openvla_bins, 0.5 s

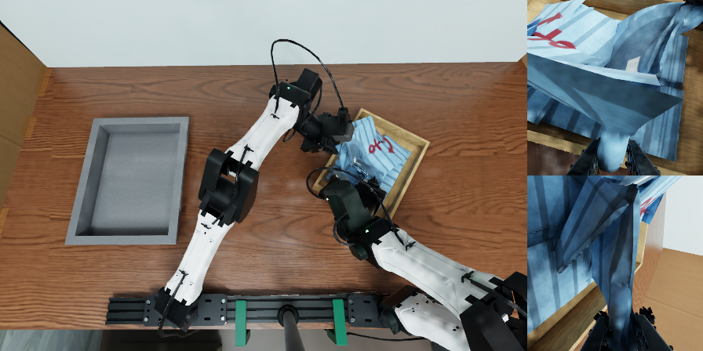R 276 22 731, 51 -51 69, 16 -73 -66, 11. L 194 -71 775, 74 47 48, -33 88 -34, 12. Camera 799, -3 -35 -94

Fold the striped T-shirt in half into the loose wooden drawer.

131 134 132 127 128 129 0 135 141 135 123 139 124 0
